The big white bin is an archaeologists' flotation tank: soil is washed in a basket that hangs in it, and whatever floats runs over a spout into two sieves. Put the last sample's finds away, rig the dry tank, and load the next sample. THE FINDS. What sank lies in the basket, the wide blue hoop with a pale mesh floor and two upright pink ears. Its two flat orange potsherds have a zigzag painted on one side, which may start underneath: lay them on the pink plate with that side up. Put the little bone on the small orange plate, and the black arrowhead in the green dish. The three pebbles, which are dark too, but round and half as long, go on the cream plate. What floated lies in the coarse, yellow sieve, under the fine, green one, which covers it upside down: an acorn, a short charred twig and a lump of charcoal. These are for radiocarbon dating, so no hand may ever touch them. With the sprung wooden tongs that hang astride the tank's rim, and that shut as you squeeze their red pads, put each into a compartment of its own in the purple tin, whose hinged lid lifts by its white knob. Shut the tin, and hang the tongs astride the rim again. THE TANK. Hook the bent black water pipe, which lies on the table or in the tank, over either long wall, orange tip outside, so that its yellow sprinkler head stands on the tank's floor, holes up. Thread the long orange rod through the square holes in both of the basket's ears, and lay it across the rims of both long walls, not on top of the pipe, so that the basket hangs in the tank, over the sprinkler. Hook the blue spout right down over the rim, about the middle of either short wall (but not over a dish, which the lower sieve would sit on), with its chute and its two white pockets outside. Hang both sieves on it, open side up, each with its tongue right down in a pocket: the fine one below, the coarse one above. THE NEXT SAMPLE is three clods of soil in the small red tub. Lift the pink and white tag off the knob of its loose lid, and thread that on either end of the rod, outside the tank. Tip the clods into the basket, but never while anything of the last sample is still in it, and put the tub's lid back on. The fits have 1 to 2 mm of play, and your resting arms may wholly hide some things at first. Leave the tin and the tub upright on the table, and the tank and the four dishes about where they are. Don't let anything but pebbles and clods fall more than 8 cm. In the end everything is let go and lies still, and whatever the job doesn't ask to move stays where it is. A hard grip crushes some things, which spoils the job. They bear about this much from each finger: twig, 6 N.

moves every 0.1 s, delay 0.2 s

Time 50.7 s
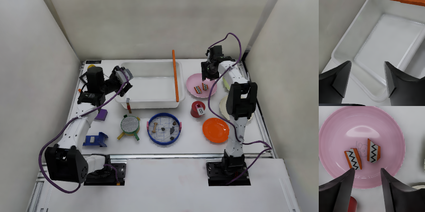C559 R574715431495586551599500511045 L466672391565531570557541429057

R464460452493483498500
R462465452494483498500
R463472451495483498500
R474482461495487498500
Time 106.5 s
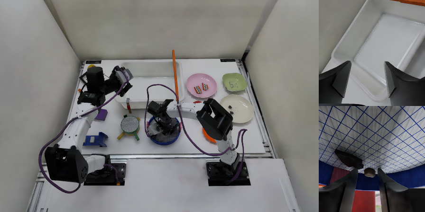C559 R522739361509599507437500578034 L466672391565531570557541429057

R501501501499500500466
R501501500499500500479
R501500499499500500482
R500500499499500500482
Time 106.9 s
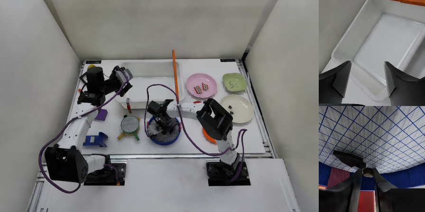C559 R521739362509599508437499577019 L466672391565531570557541429057

R500500499499500500482
R500481498
R499462497
R500440497500501500490
R498420500
R505420502502503503490
R514428501502505502490
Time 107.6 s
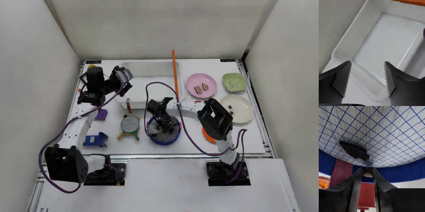C559 R522734362512599506437503577019 L466672391565531570557541429057

R531448503501508501490
R542463505500511500490
R540472507500511501490
R542479506501511501490
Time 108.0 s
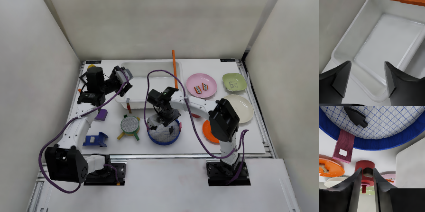C559 R525718364510599507440500580019 L466672391565531570557541429057

R542484505501511501490
R544488506501511501490
R544488509502511502490
R545488511502512502490
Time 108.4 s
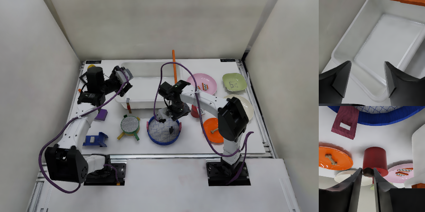C559 R538715368512599505450502587019 L466672391565531570557541429057

R544488512503512502490
R542488513504511503490
R542489513504511503490
R541489513504511503490
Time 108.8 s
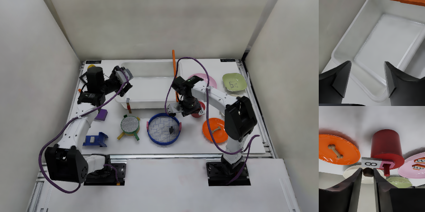C559 R553715371514599501464504593019 L466672391565531570557541429057

R541489514505511502490
R540490514505511502490
R541490514505510502490
R542490515505510502490
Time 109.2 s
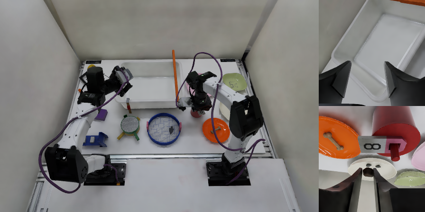C559 R567715376513599499477504597019 L466672391565531570557541429057

R542490515505510501490
R541490516505511501490
R541491517505510501490
R541492520505510501490
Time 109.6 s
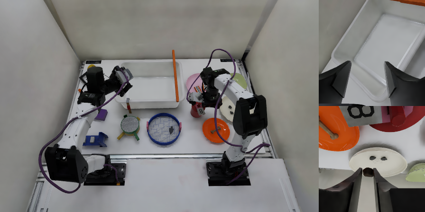C559 R581715379513599497490504599019 L466672391565531570557541429057

R540493523505510500490
R538498525505508500490
R537503525505507500490
R538506524505505500490
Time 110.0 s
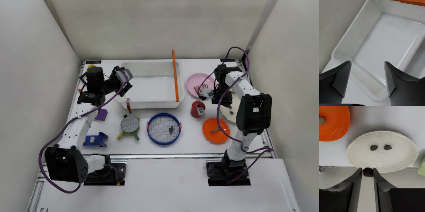C559 R595716383512599495503504600019 L466672391565531570557541429057

R527502521506503500490
R525506522506501499490
R524510524507500499490
R520509523506499499490
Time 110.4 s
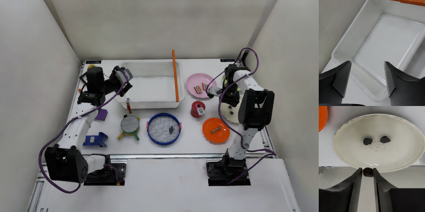C559 R607720386511599493511505599019 L466672391565531570557541429057

R522512523506500499490
R523511522506499499490
R517506521506499499490
R514506519506499499490
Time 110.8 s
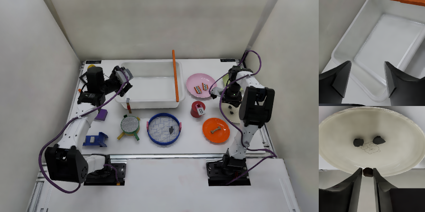C559 R613727389510599493511505599019 L466672391565531570557541429057

R512506518506499498490
R509502517506499498490
R506504514505499498490
R504505511504500499490
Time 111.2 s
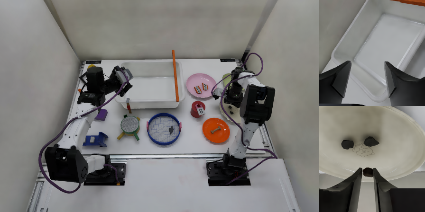C559 R617732392510599495511504599019 L466672391565531570557541429057

R503506509504500499490
R503506506503500499490
R502506504
R502506503
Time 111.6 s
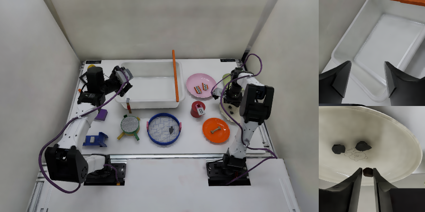C559 R617734394511599497510502599019 L466672391565531570557541429057

R502507503
R502507503
R502504503
R502500503
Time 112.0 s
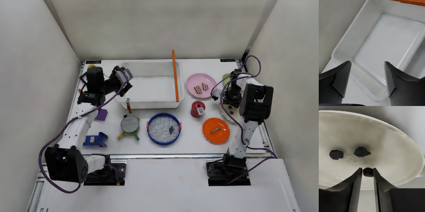C559 R617737394511599497510502599019 L466672391565531570557541429057

R502498503
R502497503
R502497502
R502497502
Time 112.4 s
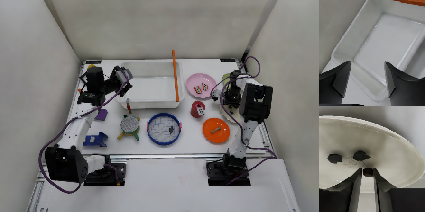C559 R617738394511599498510501600019 L466672391565531570557541429057

R502497501
R501498501
R501498501
R500498501
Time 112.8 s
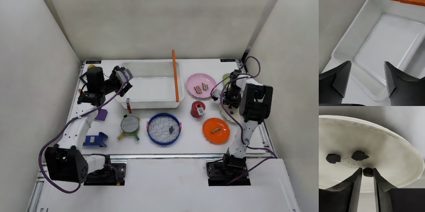C559 R617738395511599498510501599019 L466672391565531570557541429057

R500498500
R500498500
R500498500
R500498500
R500498500
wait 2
R500498500
R500498501
R500498501
R500498501
R500498501
R500498501
R500498501
R500498501
R500498501501500500540
R500498501501500500540
R500499500500500500540
R500500500500500500514
R500501500500500500510
R500501500500500500505
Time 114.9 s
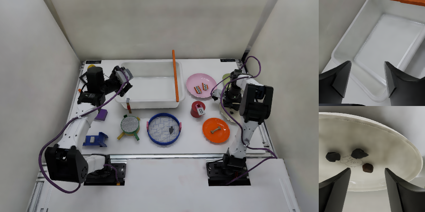C559 R617737395511599499510500599061 L466672391565531570557541429057

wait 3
R500488499
R499474498
R493463498501501501500
R487455498
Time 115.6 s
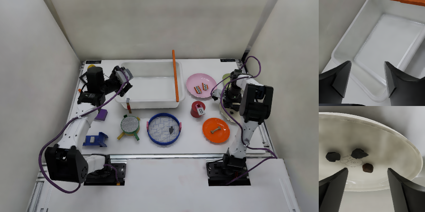C559 R617737395511599499510500599068 L466672391565531570557541429057

R473448495505501502500
R460445489505501504500
R449453487505501505500
R447463487504501506500
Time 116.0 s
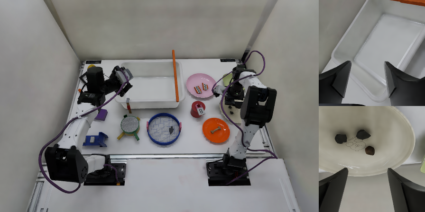C559 R615725394512599503511496599068 L466672391565531570557541429057

R451475488502503507500
R451487490501503507500
R449493492501503508500
R447494495502503508500
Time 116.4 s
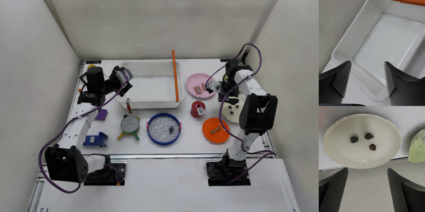C559 R601712391508599510510489599068 L466672391565531570557541429057

R446496494502503508500
R447498492502503508500
R447499491502504509500
R461500492501503507500
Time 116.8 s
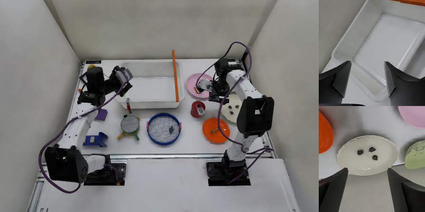C559 R587710390503599513511486598068 L466672391565531570557541429057

R461500493502503508500
R459500493502503508500
R450500491502503509500
R458499493502502508500
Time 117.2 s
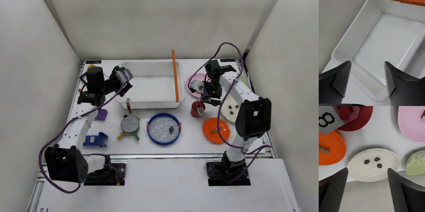C559 R576709387499599514513486598068 L466672391565531570557541429057

R458499491502502509500
R459499489501503509500
R452499486501502510500
R459499489501501508500
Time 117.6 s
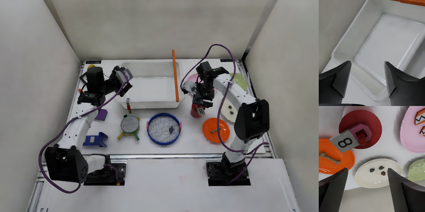C559 R565708384494598516515485598068 L466672391565531570557541429057

R459499486501502509500
R459499484500502509500
R453498480500502510500
R460498484500501509500
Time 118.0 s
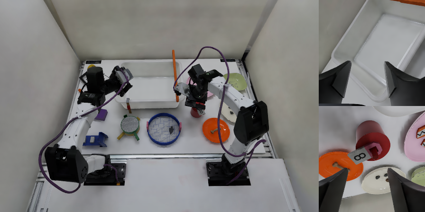C559 R554708379488598517516485598068 L466672391565531570557541429057

R461499482499502510500
R461499480498502510500
R455499476498501511500
R461499480498500509500
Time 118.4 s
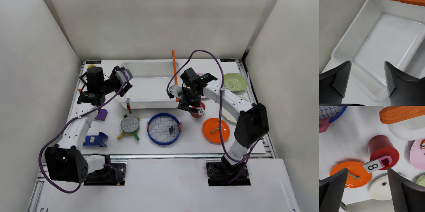C559 R544707374483597517517486598068 L466672391565531570557541429057

R462502479498501510500
R462505478497502510500
R460507476497501510500
R458516478497500511500
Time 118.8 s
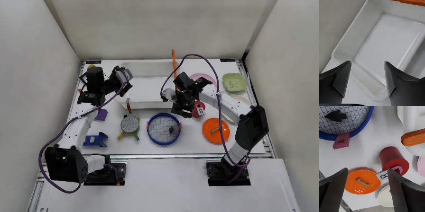C559 R535707367477596516517488598068 L466672391565531570557541429057

R461525482497501512500
R469524488497501510500
R472525492498501510500
R472523496499500510500
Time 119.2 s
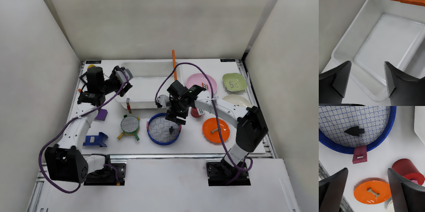C559 R527713359472595512518493598068 L466672391565531570557541429057

R475527496498499509500
R477525495498499508500
R477522497498498508500
R479519497498498506500
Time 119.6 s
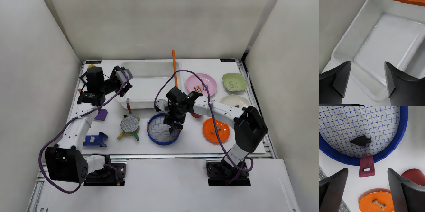C559 R524719357467594511520495598068 L466672391565531570557541429057

R481517496498498505500
R484516496498498504500
R486517495497499504500
R487517494497499503500
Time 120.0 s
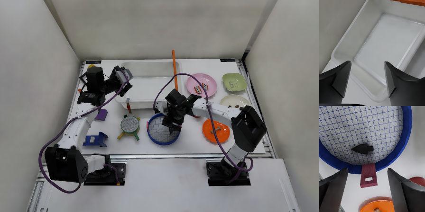C559 R521723357463592511519496598068 L466672391565531570557541429057

R486518494497499503500
R486518494497498503500
R487515495497498503500
R488512496497498503500
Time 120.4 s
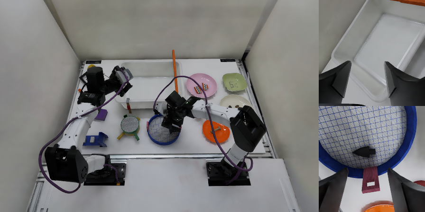C559 R521725356462592511520497598068 L466672391565531570557541429057

R489509496497498502500
R489509496497498502500
R490509496497498502500
R491509496497499502500
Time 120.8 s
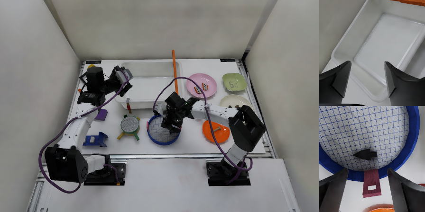C559 R520727356461591510520497598068 L466672391565531570557541429057

R492508496
R494504497
R496501499
hold
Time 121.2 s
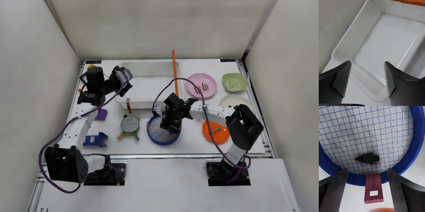C559 R518729355460591508519500598068 L466672391565531570557541429057

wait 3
R500507501500501499500
R500513502500503500500
R500516502500503500500
R501517501
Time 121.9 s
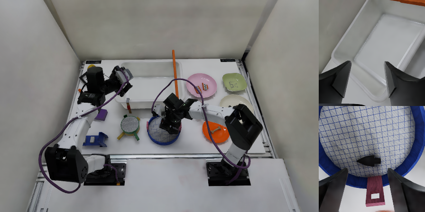C559 R517729355459591507519500598068 L466672391565531570557541429057

R500513502
R499510503
R499510503
R500510503
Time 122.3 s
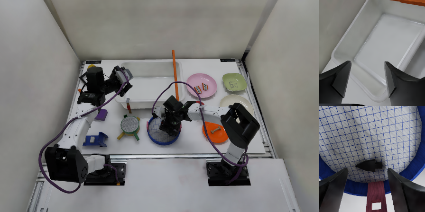C559 R517734354459591507521502598068 L466672391565531570557541429057

R500508502
R501507501
R501505502
R501504501
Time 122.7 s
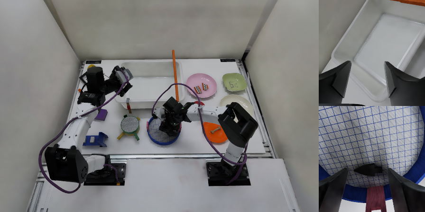C559 R517737354459591507521501598068 L466672391565531570557541429057

R501503501
R502503501
R502503500
R502503500
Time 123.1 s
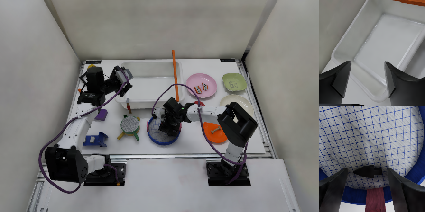C559 R517738355458591508521501598068 L466672391565531570557541429057

R503503500
R503503500
R503503500
R503503500501501499460
R502502500501501499460
R503502498500501499460
R504503497499501498460
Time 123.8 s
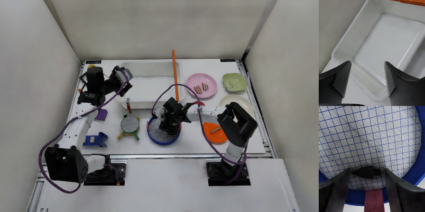C559 R516738356458590509521500598053 L466672391565531570557541429057

R504503497499500498460
R504503497499500498460
R503483498
R503462498
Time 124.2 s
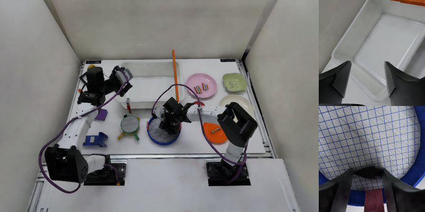C559 R516738356458590510522500598049 L466672391565531570557541429057

R511446505499503498490
R516430515501507500490
R523422526503511502490
R532423530502514502490
R541431532501517500490
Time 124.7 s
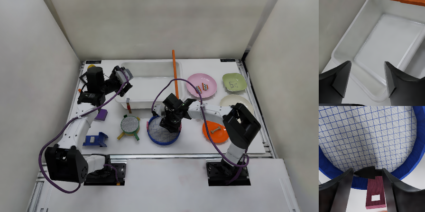C559 R518728356461592508523501597049 L466672391565531570557541429057

R545438531500518499490
R545453530500518499490
R544465530500518499490
R542475530501517500490
